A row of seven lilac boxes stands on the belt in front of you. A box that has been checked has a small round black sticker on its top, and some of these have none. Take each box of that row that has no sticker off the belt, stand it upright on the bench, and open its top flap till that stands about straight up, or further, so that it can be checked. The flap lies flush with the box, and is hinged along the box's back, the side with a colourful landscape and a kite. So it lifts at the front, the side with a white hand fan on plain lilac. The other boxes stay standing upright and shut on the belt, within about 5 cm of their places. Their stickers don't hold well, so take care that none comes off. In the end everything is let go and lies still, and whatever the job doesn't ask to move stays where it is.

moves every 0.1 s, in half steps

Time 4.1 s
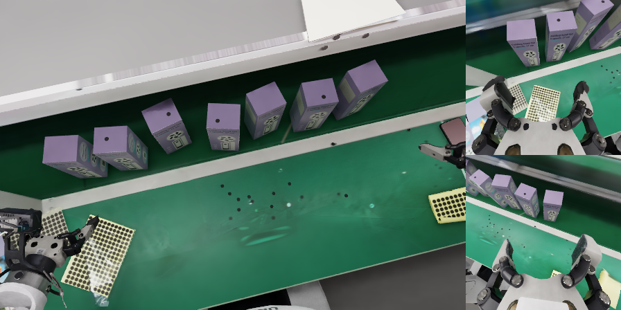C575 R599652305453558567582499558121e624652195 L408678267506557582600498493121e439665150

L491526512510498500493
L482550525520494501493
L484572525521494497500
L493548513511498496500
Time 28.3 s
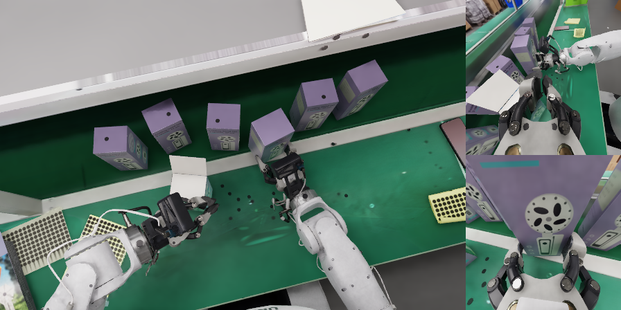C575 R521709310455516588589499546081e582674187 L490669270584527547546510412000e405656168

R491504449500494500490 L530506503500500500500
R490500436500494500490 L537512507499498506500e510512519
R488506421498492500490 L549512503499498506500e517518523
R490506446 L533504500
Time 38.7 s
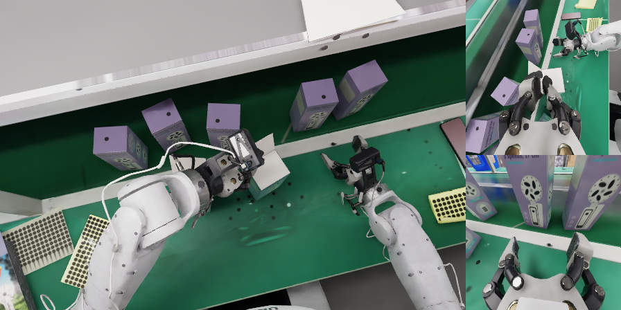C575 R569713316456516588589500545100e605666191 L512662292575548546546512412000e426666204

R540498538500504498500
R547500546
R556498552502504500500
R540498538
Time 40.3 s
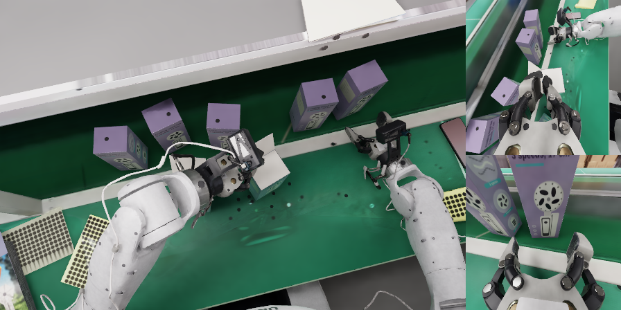C575 R587714334461516591592499540100e607668206 L512662292575548546546512412000e426666204

R503498505
hold
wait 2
R490502526
R478506548
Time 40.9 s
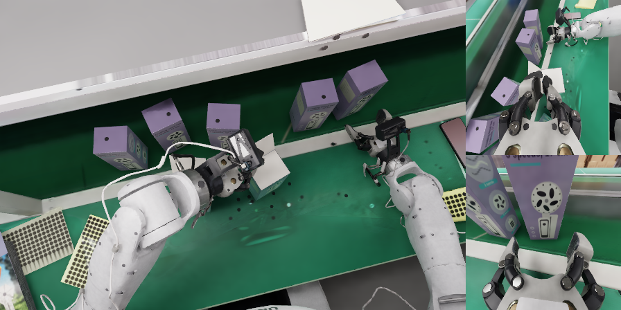C575 R587714336461516591592499540100e607668208 L512662292575548546546512412000e426666204

R474506558
R476508552
R485504529
R488502518
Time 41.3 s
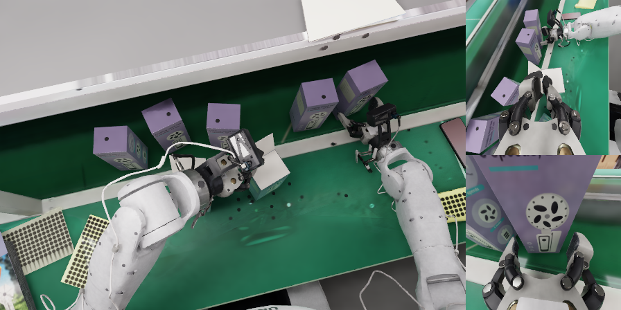C575 R583715345461516591592499540100e603669217 L512662292575548546546512412000e426666204

R490506516
R491502512500500500460
R495500505500500500460
R498502501500500500473
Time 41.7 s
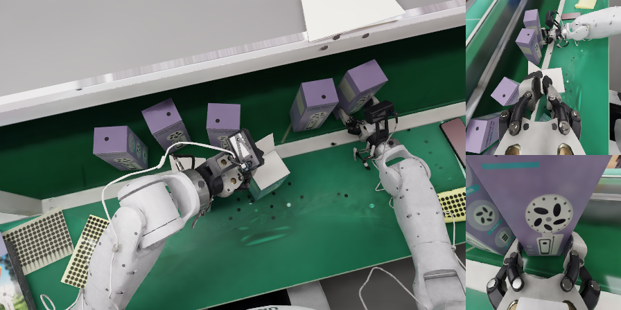C575 R582716347461516591592499540082e602670219 L512662292575548546546512412000e426666204

R498502501500500500479
R498502500500500500480
R498502500500500500480
R498502500500500500480
R498492500
R498480500
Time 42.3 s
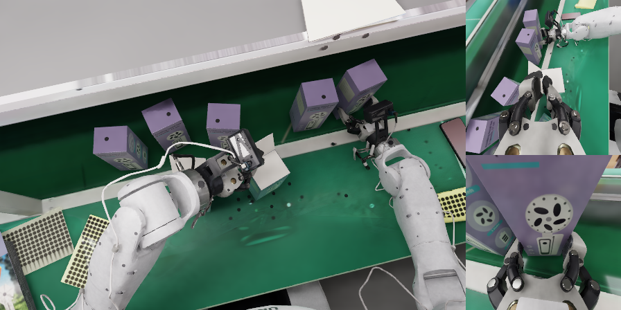C575 R582715347460517590592499540081e603670219 L512662292575548546546512412000e426666204

R501462494
R508448492
R509462496
R506482499
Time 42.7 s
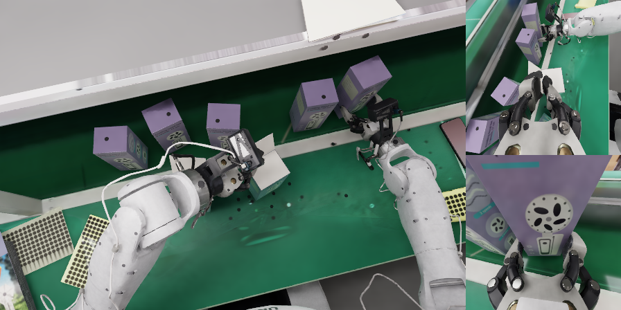C575 R582709346460516590592499540081e604669215 L512662292575548546546512412000e426666204

R506492501
R506492501
R505492503
R505492503
R505492503
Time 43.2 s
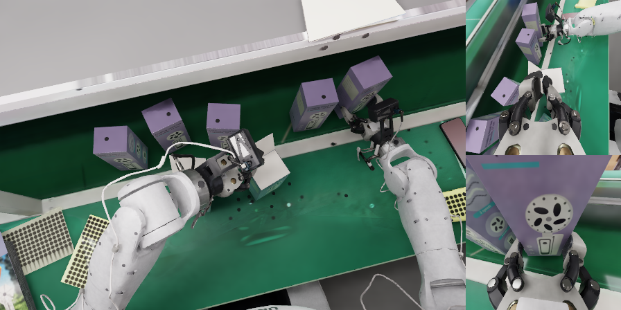C575 R582709346460517590592499540081e605669215 L512662292575548546546512412000e426666204

R503494503
hold
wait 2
R511498472 L514506493500502500500
R520498443 L528512484500506500500
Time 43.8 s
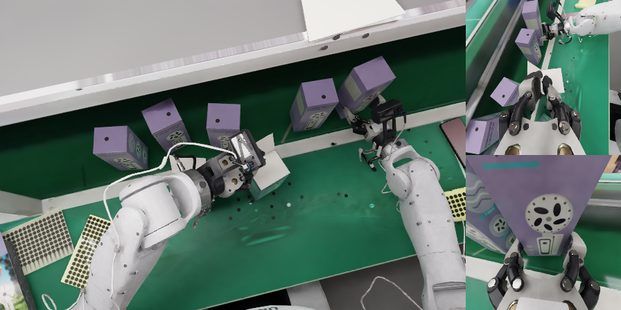C575 R584707343461515591592499540081e606668212 L513663291575548545545512412000e427666204

R524508434 L535514482500508498500
R501510433 L535514482500508500500
R483506430498502500490 L538518480500508500500
R477506441 L533514483500508500500
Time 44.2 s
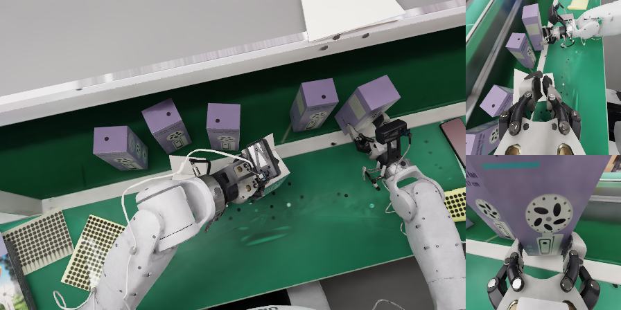C575 R583708330461515591592499539081e608667200 L520665288578547541541513409000e429667204

R468510443 L532516485498506500500
R460508441498502500490 L534516487500506500500
R454508440 L536516488500506500500
R452508442 L535516490498506501500
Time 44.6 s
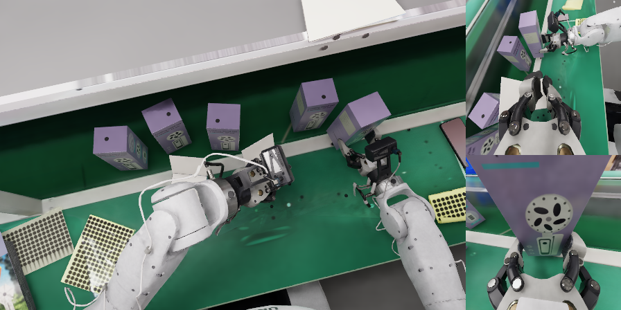C575 R577708321462516591592499538081e607666191 L526667286579547539538513408000e432668204

R450508441498502501490 L537516490498506500500
R448508441 L534516494500506500500
R448508441498502501490 L534518494
R449508439 L536516494500504500500
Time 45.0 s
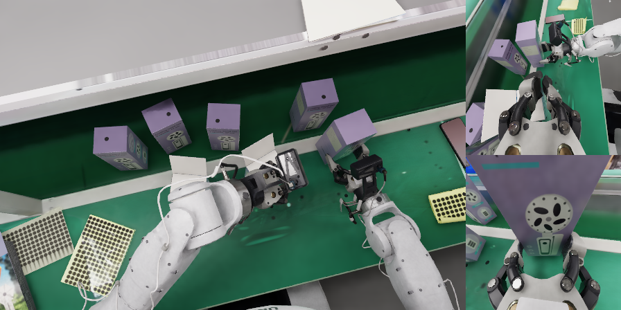C575 R568708311464516592593499536081e603665182 L532670284580548536534512407000e435669205

R448506441 L536516494
R455510448498502501490 L536518496500504502500
R461512456 L535516498
R468512462 L531512499500504500500
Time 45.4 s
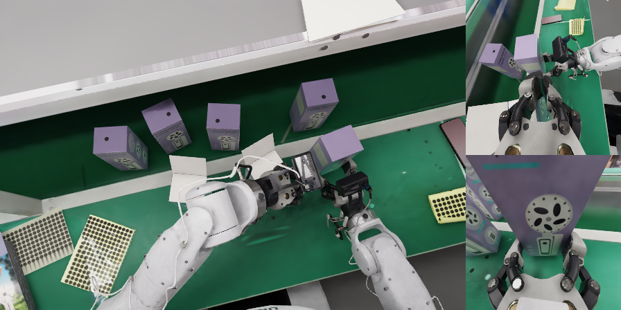C575 R559710301465516592594499535081e599663174 L540673284581548534532512406000e440669207

R476508472 L523510499
R485512484 L518512500
R492514492 L519510498
R497516495 L517510498
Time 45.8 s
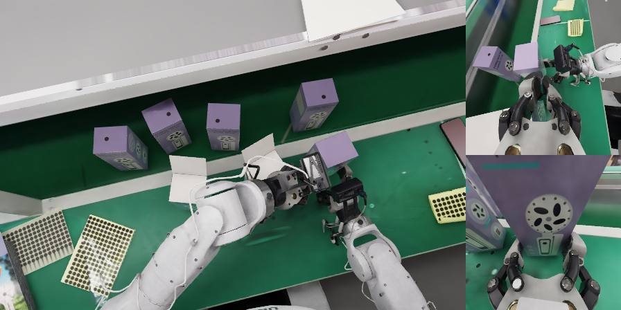C575 R557711298465516592594500535081e598662172 L544675284581548533531512406000e442669208

R497512497 L515508499
R497510497 L512508501500502500500
R495510497 L510506500
R495508497 L510506500
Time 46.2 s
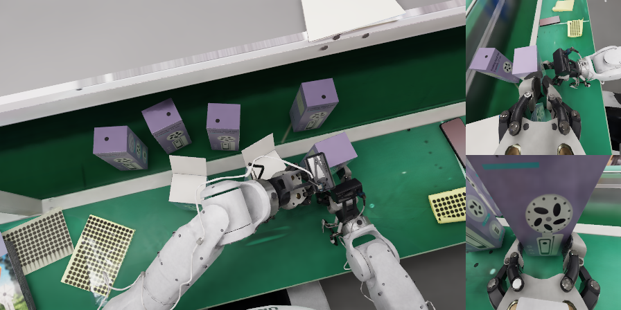C575 R557713298465516592594499535081e598663173 L546676284582548533531512406000e443669208

R497510497 L511506498
R497508497 L509506498
R497508497 L504504499
R497508497
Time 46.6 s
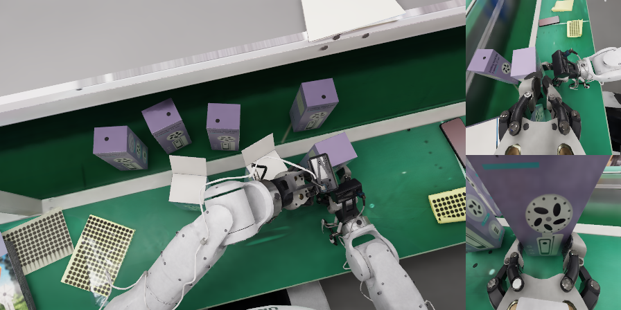C575 R557713298465516592594499535081e598663173 L548676283582548533530513406000e445669209

R497508495
R495506495
R495506495
R497506495
R497506495
R497506497
R497506497
R497504497
R497504497
R497504497
R497504497
R499504498
R499504498
R499504498
R499504498
R499504498
R499504498
R499504498
R499504498 L521512505
R499504498 L543524508
R499504498 L547524509
R499504498 L538516511
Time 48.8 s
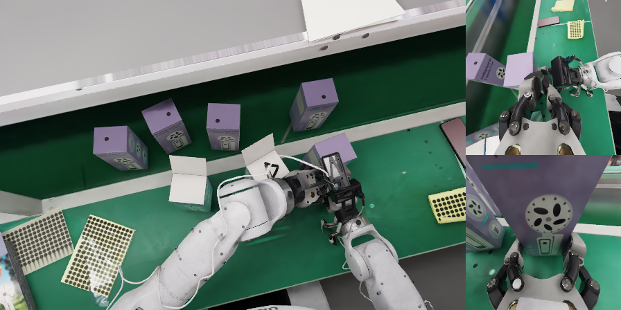C575 R557713298465516593594499535081e598663173 L555680285582548533530513406000e449668210

R499504498 L519508515
R499504498 L507502516
R499504498 L499500514
R499504498 L498496510
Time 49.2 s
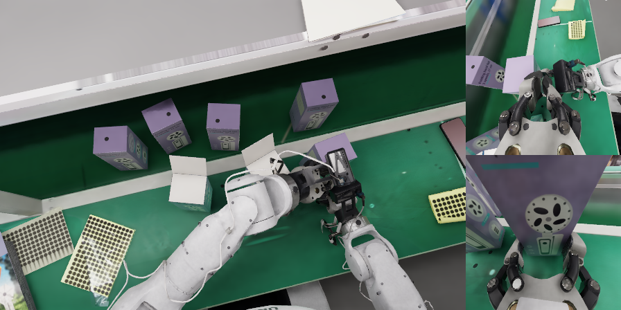C575 R557713298466516593594500535081e598663173 L557681287582548532530512405000e451667213

R499504498 L496490509
R499504498 L496484509
R499504498 L495476511
R499504498 L495468513
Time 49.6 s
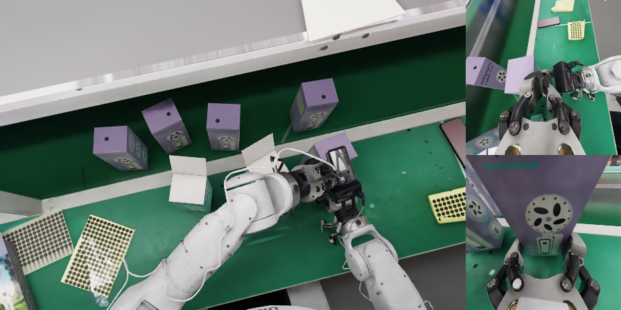C575 R557713298466516593594500535081e598663173 L557679287582548531529512405000e451667214

R499504498 L492464515
R499504498 L492462519
R499504498 L490462524
R499504496 L487462528
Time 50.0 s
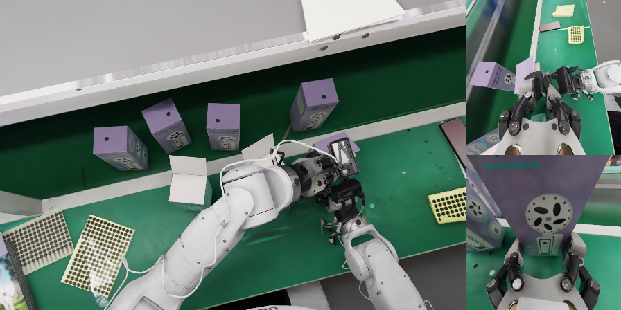C575 R557713298466516593594500535081e597663173 L556672290582548531529512405000e452665216

R499504496 L484464533
R499506496 L484470535
R499506496 L483476539
R499504496 L482480541
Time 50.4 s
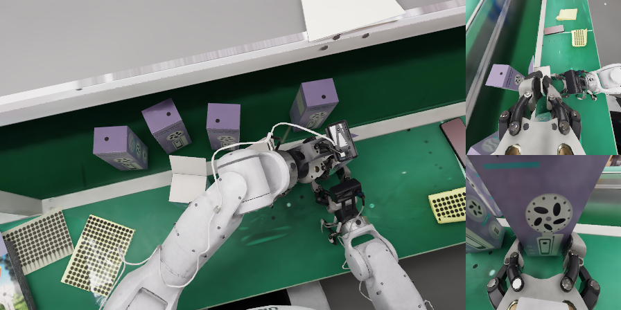C575 R557713298465516593594499535081e597663173 L554667296582547532530512405000e452663221

R499504496 L479486544
R499504496 L479490544e488476534
R499504498 L482496543e486476532
R499504498 L483502539
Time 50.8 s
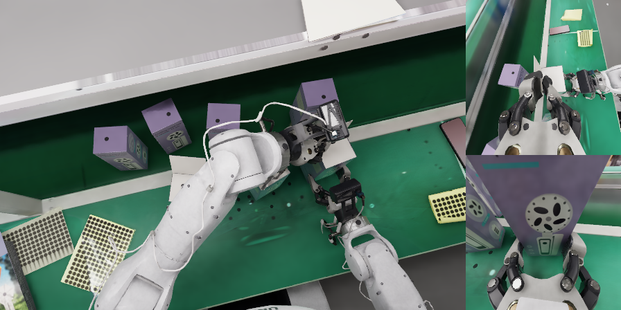C575 R557713298465516593594499535081e597663173 L551665304582547532530512406000e451659226

R499504498 L487504528
R500504498 L488502524
R500504498 L503486495
R500504498 L516470469
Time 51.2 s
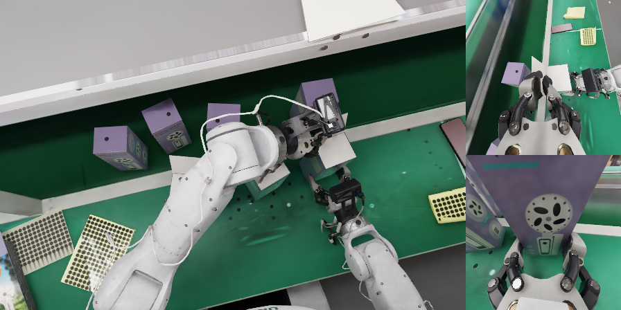C575 R557713298465516592594499535081e597663173 L550664306581548533531513406000e451658228

R500504498 L515474471
R500504498 L507490487
R500504498
R500504498
R500504498
R500504498
R500504498
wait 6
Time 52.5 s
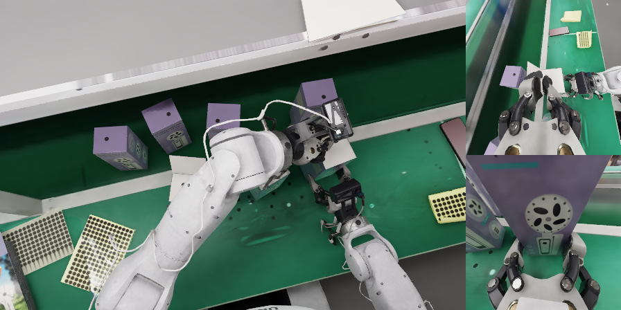C575 R557713298465516592594499535081e598663173 L551662303582548533530513406000e451658227

R500504498500500500521
R500502498500500500521
R500502498500500500516
R505492505
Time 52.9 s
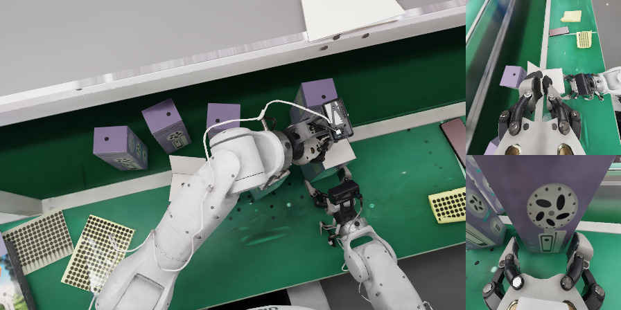C575 R556715297465517592593500536100e597663173 L551662303582548533530513406000e451658227

R505492505
R505494505
R503494505
R505496497502502499480 L474490490499496496500
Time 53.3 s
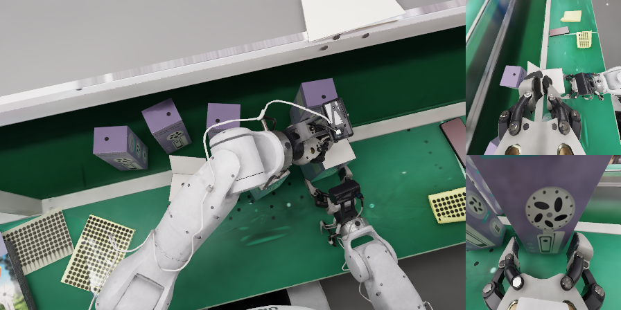C575 R557714297465516592594500535097e597663173 L551662303582547533531512406000e450659226

R507496489500502500480 L448482478496490491500
R506498483500500500488 L436478475496486489500
R506498483500500500516 L437478471498484489500
R506498483500500500517 L437476471498484489500
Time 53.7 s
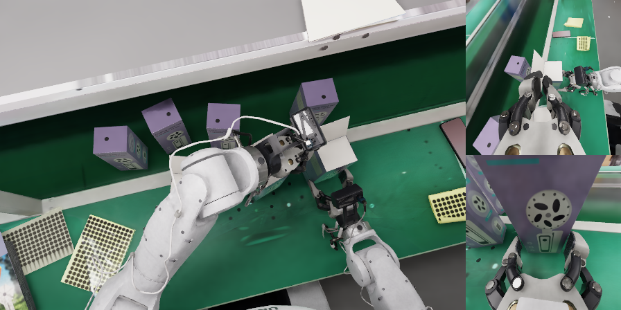C575 R558713295466516593594499535094e598661171 L539658298581542540541508409000e443664217

R506498483500500500511 L437478471496486489500
R506498483 L434480474498488489500
R506496485 L432484474500488492500
R506496485 L434486476500488492500
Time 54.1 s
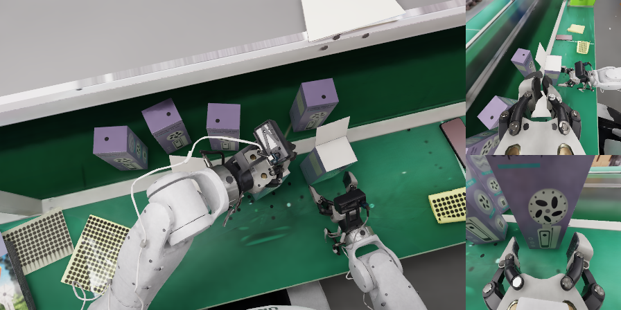C575 R559712292466516593594499535100e599659168 L526654292580538546549503413000e436668206

R504496484 L434486476500490492500
R504496484 L431488480502492492500
R506496485 L431490480502492492500e474508443
R505494487 L431492480501492494500e477504441
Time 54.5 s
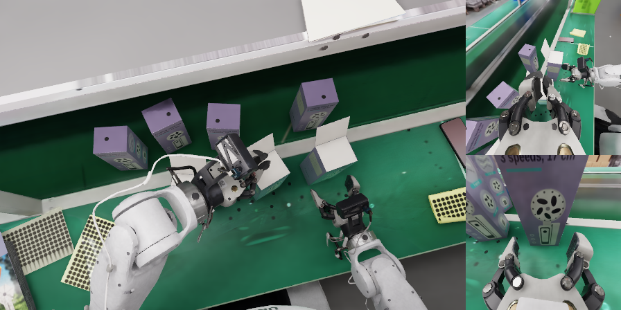C575 R560711289466516593594499535100e599657166 L512652287580533551554501416000e429670195

R505492489 L429492479501494494500
R505490489 L428494481503494495500
R505490489 L428496483503494495500
R505490489 L428498483503494495500
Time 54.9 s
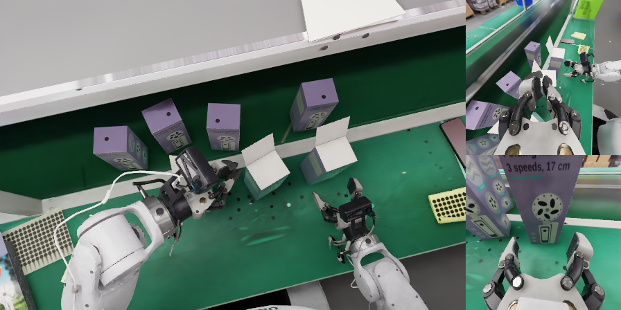C575 R560709287466516593594499535100e600655164 L498650283579528554557500418000e423668184

R502490490 L426498485505494497500
R502488492 L426498483503494497500
R502486492 L426498483503494497500
R504486493 L428500483503496497500
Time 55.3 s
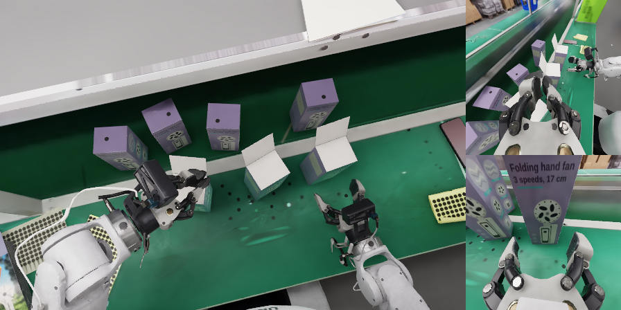C575 R561707286466515593594499535100e600653163 L484649280578524557559500419000e417665174

R503486495 L428500483503496497500
R503486495 L426500483503494497500
R501486494 L424502484503494497500
R502486492 L424502484503494497500
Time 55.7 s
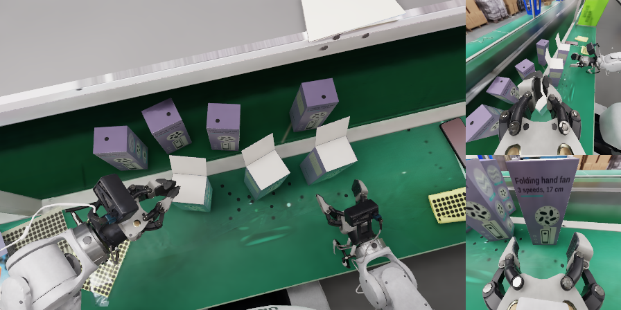C575 R561704285466515593594499535100e601651161 L472649276578521559561500420000e413662165

R504486493 L424502484503494497500
R503488495 L432502484503494497500e473464459
R503494497 L453504491e468466472
R501494496 L463506491
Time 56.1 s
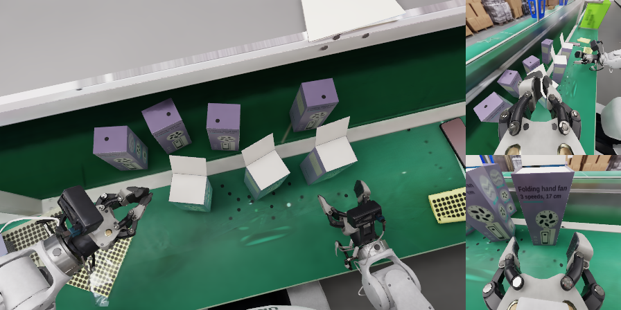C575 R561701284466515593594499535100e602649160 L459648273576518562563500422000e409655157

R501494496 L463502491500498498500
R501494496 L464500494
R503496497 L470502495e479474483
R502498499 L476500496502498499500e473468485
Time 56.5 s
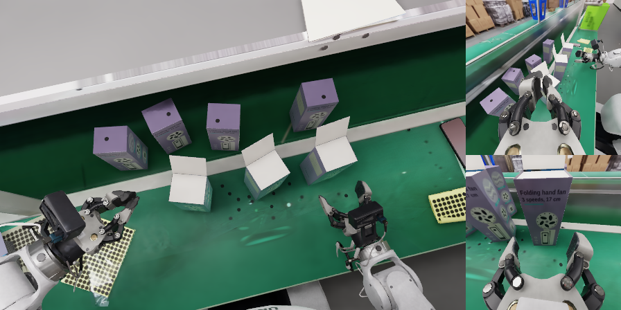C575 R562700284466515593594499535100e602648159 L453648271576516563564500423000e406652155

R500498498 L479504495
R500498498 L482504496
L486500499
R502500499 L488500499e479472493
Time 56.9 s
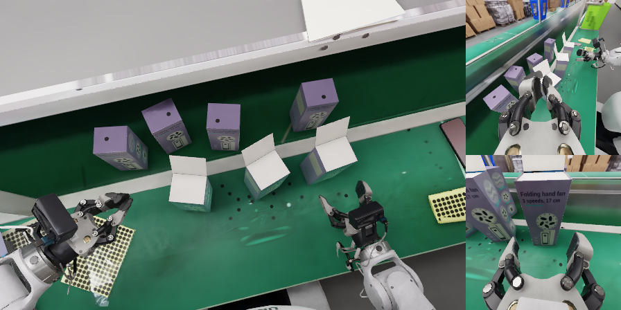C575 R562699283466515593594499535100e602648159 L450648271576515563564500423000e404649153

R500498498 L488500497e474466490
L486504497500498500500
L488502499
L492500500e488484497
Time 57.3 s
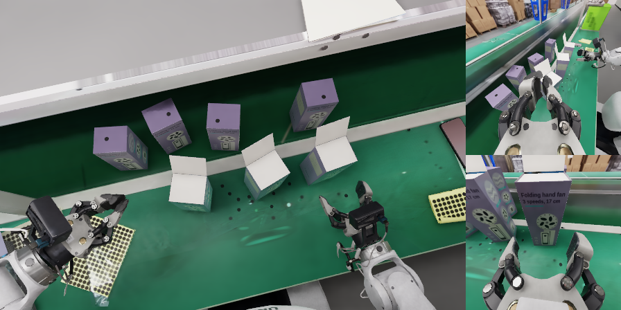C575 R562699283466516593594499535100e602648159 L449648270575515564565500424000e402645152

Le486482499
L498504500
hold
hold
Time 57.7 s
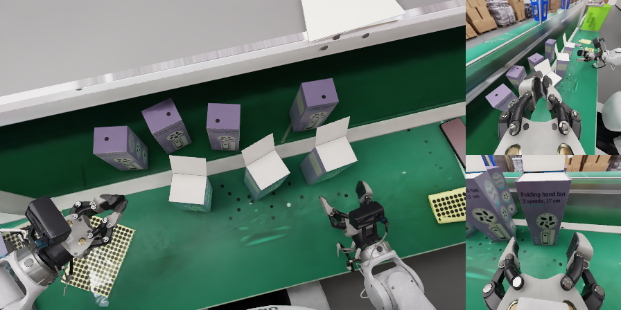C575 R562699283466516593594499535100e602648159 L448648270575515564565500424000e400644151

hold
hold
hold
hold
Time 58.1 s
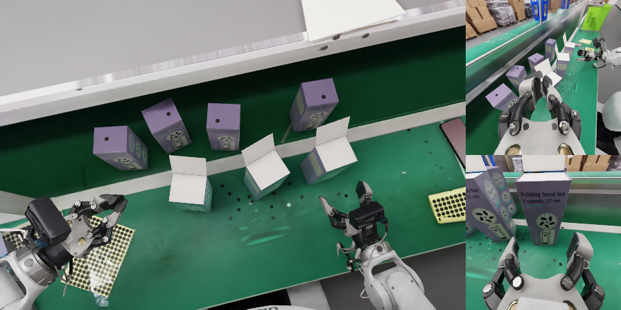C575 R562699283466516593594499535100e602648159 L448648270575515564565500424000e400643151

hold
hold
hold
hold
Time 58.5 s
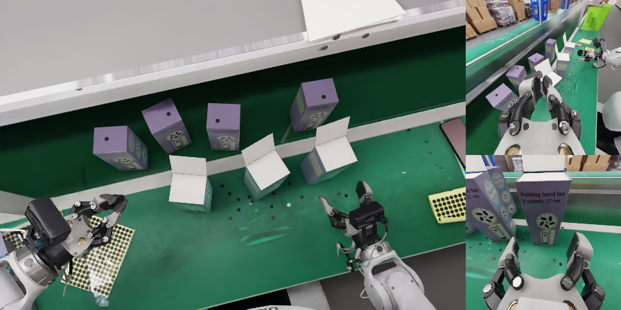C575 R562699283466516593594499535100e602648159 L448648270575515564565500424000e400643151

hold
hold
hold
hold
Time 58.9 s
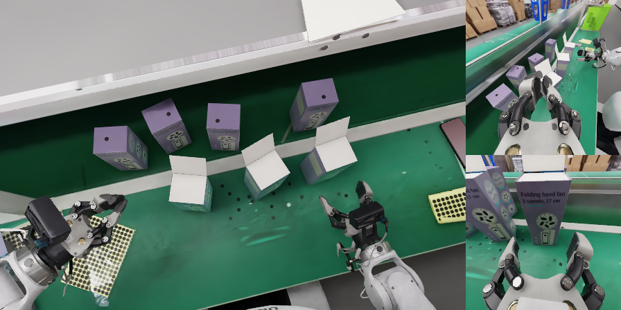C575 R562699283466516593594499535100e602648159 L448648270575515564565500424000e400643151

done
